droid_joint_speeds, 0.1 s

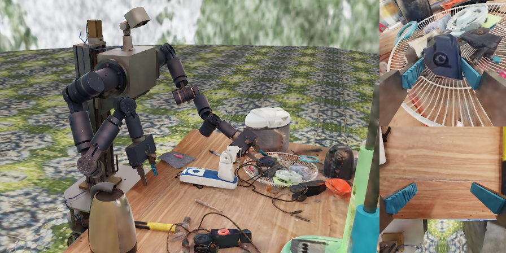R joints 121 -66 60 132 35 -128 -131, 307 -436 99, 28 -2 -96, 1 -100 2, 92. L joints -129 -122 150 -19 45 42 -75, 682 23 42, 84 -10 -54, -26 -94 -23, 58. Camera 950 -1740 846, -32 88 -34, 94 34 0

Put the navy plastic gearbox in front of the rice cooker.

[0.00, 0.00, 0.00, 0.00, 0.00, 0.00, 0.00, 0.00, 0.00, 0.00, 0.01, 0.02, 0.00, 0.00, 0.01, 0.54]
